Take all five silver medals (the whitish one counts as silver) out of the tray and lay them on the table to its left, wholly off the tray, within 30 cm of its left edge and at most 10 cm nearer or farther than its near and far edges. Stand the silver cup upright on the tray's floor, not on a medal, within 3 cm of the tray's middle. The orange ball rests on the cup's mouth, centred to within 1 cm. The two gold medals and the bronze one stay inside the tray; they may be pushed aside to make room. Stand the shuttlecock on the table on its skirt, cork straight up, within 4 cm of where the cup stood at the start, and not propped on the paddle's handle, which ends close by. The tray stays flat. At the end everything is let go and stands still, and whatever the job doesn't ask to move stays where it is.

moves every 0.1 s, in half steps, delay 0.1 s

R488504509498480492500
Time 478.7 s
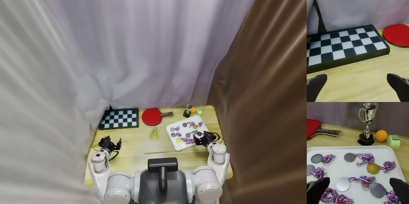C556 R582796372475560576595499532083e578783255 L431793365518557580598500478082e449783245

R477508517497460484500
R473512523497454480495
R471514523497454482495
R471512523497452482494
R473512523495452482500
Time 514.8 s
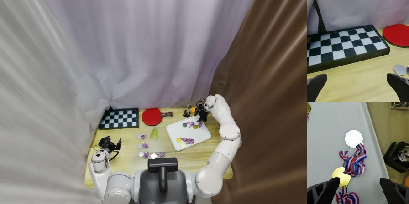C556 R585810409466594497490499600057e603723338 L431793365518557580598500478082e449783245

R480556495
R480564495
R482558493
R486550495
R490536497
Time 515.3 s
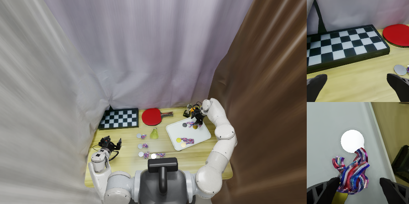C556 R579824408466594497490500599057e599728339 L431793365518557580598500478082e449783245

R492530496
R496516498500500500460
R498508500500500500460
R500502500500500500460
R502504498498500498475
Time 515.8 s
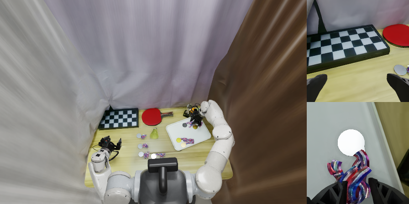C556 R578826409465594497490499600018e598730340 L431793365518557580598500478082e449783245

R504510494498500498484
R504510494
R504510494
R504510494
R503490488
R503472484
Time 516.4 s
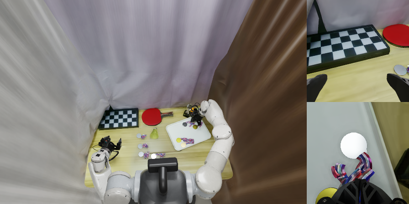C556 R578825408465594497491500600000e599729339 L431793365518557580598500478082e449783245

R503446484
R499432484
R500456490e531482478
R500486496e513502489
R498504496
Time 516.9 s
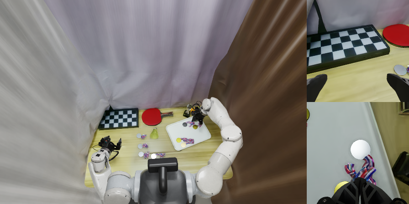C556 R578815406466594497490500600000e606723336 L431793365518557580598500478082e449783245

R500504496
hold
hold
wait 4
R508500504500502500516
R514500509500502500516
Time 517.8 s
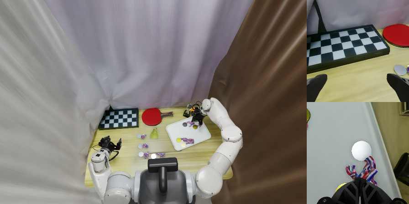C556 R579815405466594497491500600004e606724335 L431793365518557580598500478082e449783245

R517500511500504500529
R513500511500504500518
R514500509500504500526
R512498509500502500518
R506498506500500500510
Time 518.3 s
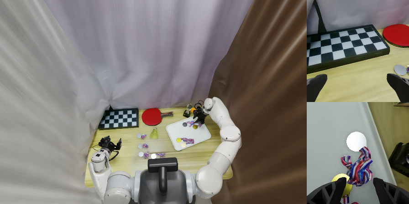C556 R583815408466594498494500600049e604725336 L431793365518557580598500478082e449783245

hold
hold
hold
R490520500
R484542503
R482554499
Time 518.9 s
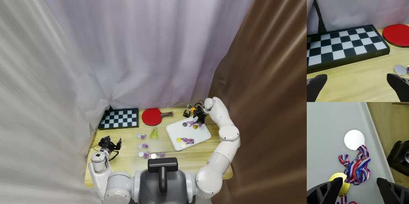C556 R582819409466594498493500600049e603726337 L431793365518557580598500478082e449783245

R484552499
R486542499
R488532499
R494514500500500500460
R498504500500500502460
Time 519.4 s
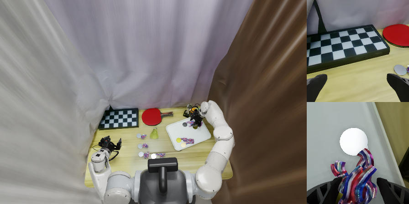C556 R579828408466594498493500600036e599732339 L431793365518557580598500478082e449783245

R500500502500500502465
R500500500500500500468
R498500500500500500468
R500500502500500500468
R502480498
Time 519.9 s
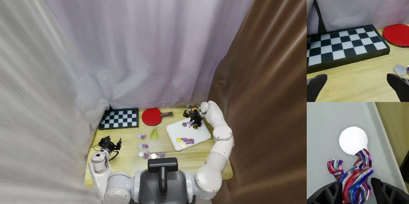C556 R579828408466594498493500600034e599731339 L431793365518557580598500478082e449783245

R500462492
R500440492
R500432490
R500454494
R500484498e510500492
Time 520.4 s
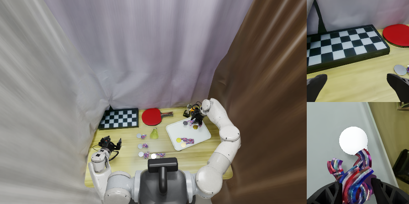C556 R578816407466594498493500600034e605725336 L431793365518557580598500478082e449783245

Re504510496
hold
hold
hold
hold
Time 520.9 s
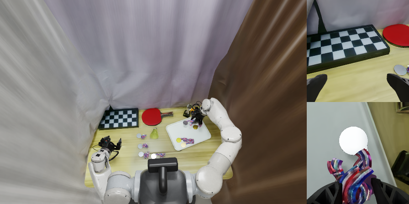C556 R578816406466594498493500600034e607725334 L431793365518557580598500478082e449783245

hold
R481496479
R460492456500502500490
R429490433500504500490
R410490420500504500490
R394490415500502502490
R390492417500504502490
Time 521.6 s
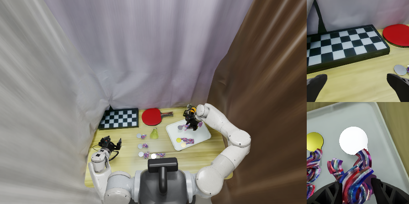C556 R562814391466594500499500600034e614723328 L431793365518557580598500478082e449783245

R384494424500504502490e509522488
R384496428500504502490e498532498
R382500428500504502490
R382500426500504502490
R386500428
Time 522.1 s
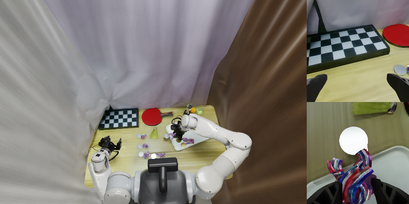C556 R534814373466594502506500600034e613728327 L431793365518557580598500478082e449783245

R392502431500502502490
R411522444500504502490
R430544453
R463558472
R481558487
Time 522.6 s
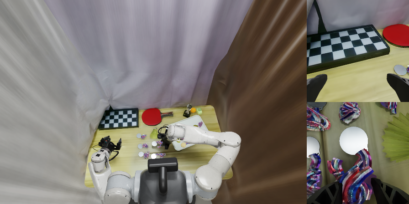C556 R514821360465594503508500600034e606737332 L431793365518557580598500478082e449783245

R498548498
R500538496
R500520500500502500522
R500508500500500500522e494494506
R498500500500500500519e494490508
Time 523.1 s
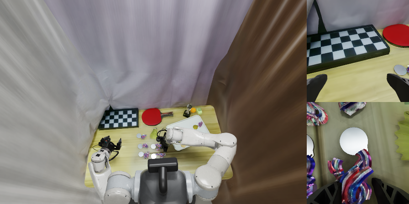C556 R514828360465594503509500600052e604741332 L431793365518557580598500478082e449783245

hold
hold
hold
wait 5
R500474500
R500446500
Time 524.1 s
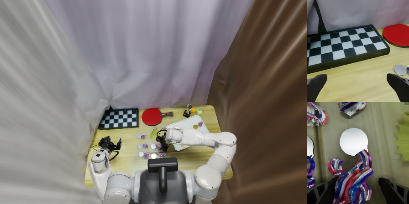C556 R514827360466594503509500600054e606738331 L431793365518557580598500478082e449783245

R521418521504506508500
R546410538507512514500
R583436564511524521500
R600464577515528529500
R618484580513532529500
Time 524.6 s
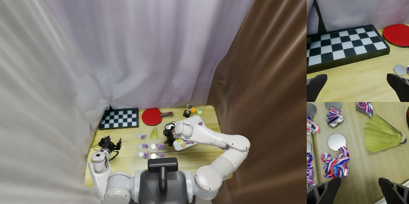C556 R528810372453587516523495597054e617731321 L431793365518557580598500478082e449783245

R618486578513530527500
R618486582513530527500
R616486584513532527500
R617490588513532527495
R615492588513532529495
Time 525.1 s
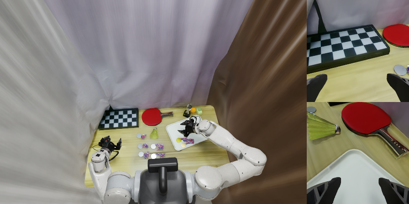C556 R555806393439568540549493587053e627728306 L431793365518557580598500478082e449783245

R608494587511530527495
R600498581511530525500
R580498572511526521500e490532508
R569502563509520518500e489534513
R553500551507516516500
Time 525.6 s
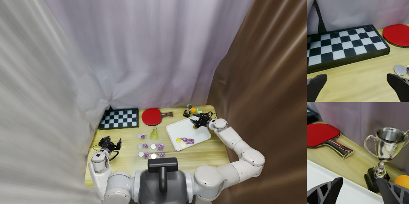C556 R577804413437548561569498573048e626732306 L431793365518557580598500478082e449783245

R546502542505514512500
R523500521502508508500
R508500506
hold
hold
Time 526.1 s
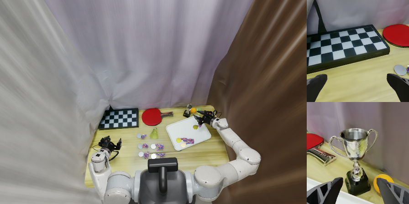C556 R583804418439544566573500568048e623736310 L431793365518557580598500478082e449783245

hold
R485510513
R469522526
R454530538
R454536544
R460532542
R470526538
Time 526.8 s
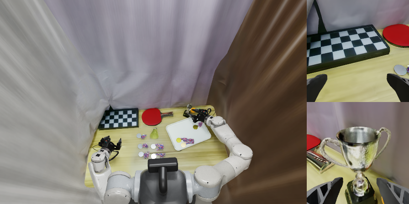C556 R572811427438543566573501568048e618741317 L431793365518557580598500478082e449783245

R481520529
R483516521
R493508510500498498460
R498502502500498498460
R504500500500500498466
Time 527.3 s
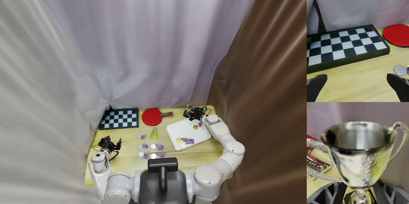C556 R569814431438543566573501568015e612745322 L431793365518557580598500478082e449783245

R502502500500500500486
R502502500500500500489
R502502500500500500489
R500502498500500500489
R492480500
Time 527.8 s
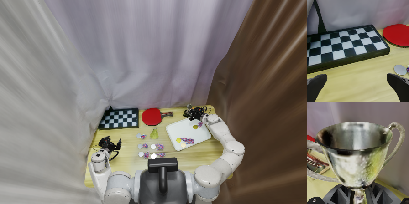C556 R569814431438543566573500568013e613744321 L431793365518557580598500478082e449783245

R484460503
R484432501
R488418495
R494444498e519488479
R494476502e505504490
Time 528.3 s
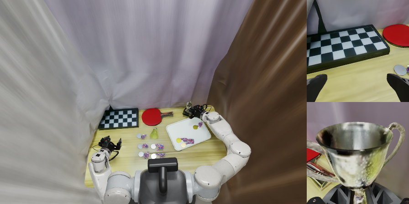C556 R567801431439544566573500568012e617740319 L431793365518557580598500478082e449783245

hold
hold
R498496502
R498496502
hold
hold
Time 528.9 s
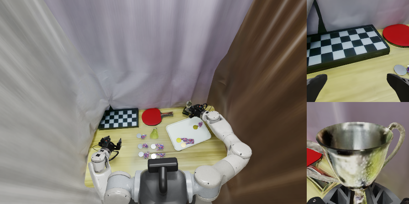C556 R566801431438544566573500568012e619739315 L431793365518557580598500478082e449783245

hold
R503498470
R503498440500496500490
R505500402500494500490
R504502382500492500490
R504506372498492500490
R502504376498492500490
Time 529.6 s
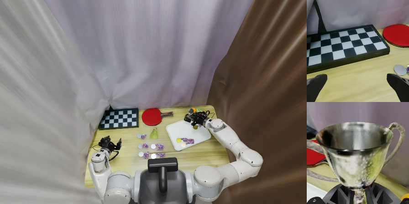C556 R568800408435543563570499572012e626733303 L431793365518557580598500478082e449783245

R501522394498492500490
R502540414498494500490
R501554446
R503558472
R502550490
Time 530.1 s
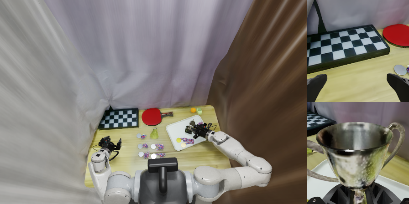C556 R568808391433543560566500575012e630729294 L431793365518557580598500478082e449783245

R502540494
R502520498498502498535
R502508498498500498535e500510494
R502502498500500500527e500508492
R502502498500502500508
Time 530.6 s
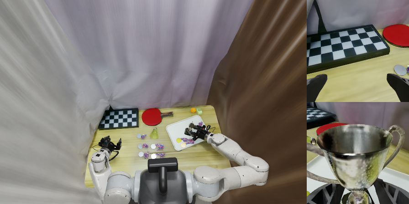C556 R568813390433544560567500575045e629732296 L431793365518557580598500478082e449783245

R500504498
hold
hold
hold
hold
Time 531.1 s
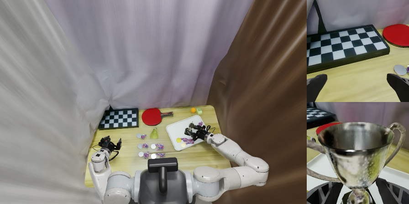C556 R568813390433544560567500574046e630731295 L431793365518557580598500478082e449783245

hold
hold
R517488485
R535478470
R566468465500500496500
R584464464498498494500
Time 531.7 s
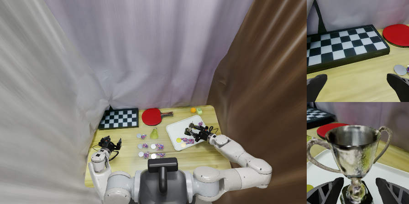C556 R575809385433544560567499575046e630728293 L431793365518557580598500478082e449783245

R593478519493500478506
R588494576492502462506
R548494620496500464506
R521500631497500470500
R496502628497500474505
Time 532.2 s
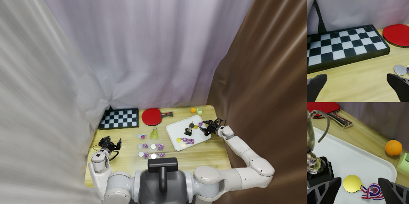C556 R592810402448565555564487575054e629729297 L431793365518557580598500478082e449783245

R498500620497502474500
R493500602497500478500e456548576
R494500588499500480500e453540570
R497502568499502486500
R495502554497502488500
